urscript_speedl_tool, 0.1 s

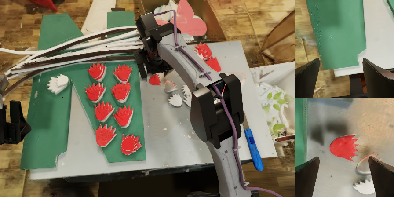R 27 676 361, -8 97 22, 95 1 30, 73. L -353 524 125, 5 85 53, 100 0 -8, 63. Camera 700, 0 93 37, 100 0 0

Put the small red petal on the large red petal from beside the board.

speedl(in_tool([-0.005, -0.001, 0.031, -0.01, -0.01, 0.09]), a=5) # right
rq_move(40) # right
speedl(in_tool([0.000, 0.000, 0.000, 0.00, 0.00, 0.00]), a=5) # left
rq_move(70) # left
